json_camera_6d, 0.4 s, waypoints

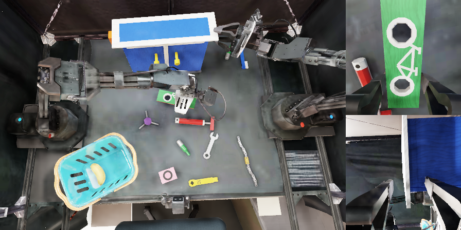R 148 -279 665, -94 -34 10, 1 25 97, 40. L 42 -61 795, 8 21 98, 24 -95 18, 50. Camera 814, -1 -25 -97
{"right": {"position": [0.148, -0.279, 0.665], "rotation": [0.350, -0.907, 0.233, 0.010, 0.252, 0.968], "gripper": 0.040}, "left": {"position": [0.042, -0.061, 0.795], "rotation": [-0.967, -0.218, 0.128, 0.239, -0.954, 0.181], "gripper": 0.050}}

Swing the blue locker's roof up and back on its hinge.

{"right": {"position": [0.148, -0.279, 0.664], "rotation": [0.350, -0.904, 0.243, 0.013, 0.265, 0.964], "gripper": 0.013}, "left": {"position": [0.041, -0.050, 0.845], "rotation": [-0.984, -0.173, 0.045, 0.179, -0.949, 0.259], "gripper": 0.038}}
